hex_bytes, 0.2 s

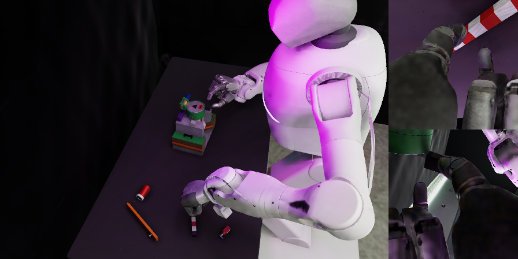R 66 802 913, -69 24 -68, 46 88 -15, 27, tips -49 -75 200, -46 -110 199, -28 -77 98, -6 -78 91, 12 -85 82. L -2 956 540, -2 100 -1, -100 -2 -4, 26, tips -47 79 196, -45 113 195, -26 79 99, -6 81 93, 13 87 83. Camera 994, 0 72 69, 100 0 0

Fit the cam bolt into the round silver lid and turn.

80B8087E0800800800AE1800800800800800800800800800800800800800800800800800800800800800B51800800800800800800800800800800800800800800800
